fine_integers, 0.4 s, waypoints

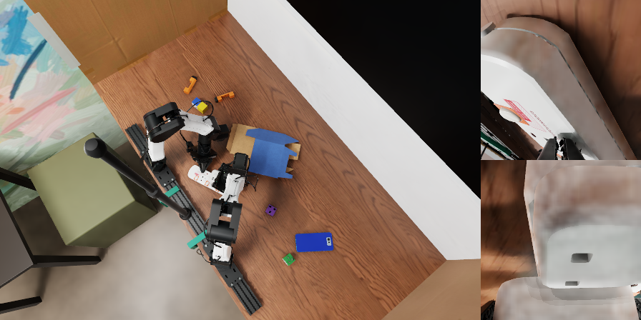R 182 49 46, -31 49 -82, -86 -51 1, 64. L 153 119 39, -48 -47 -74, 86 -13 -49, 0. Camera 56 -272 1349, 19 24 -95, 81 -59 1
18226,4941,4626,-23872,13589,7701,6448,15303,11861,3885,-20619,-20660,11406,0

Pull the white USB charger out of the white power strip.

18227,4996,4623,-23880,13553,7724,2382,15311,12560,2531,-20826,-20548,10745,0
